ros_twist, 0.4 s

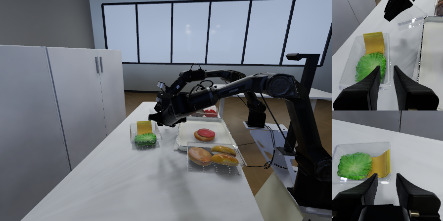R 559 -19 125, 61 33 -72, 38 -92 -10, 32. L 494 155 123, 41 -71 -57, -90 -40 -15, 22. Camera 360 802 398, 17 -93 -32, -98 -19 1

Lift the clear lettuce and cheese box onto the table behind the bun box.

finished: true
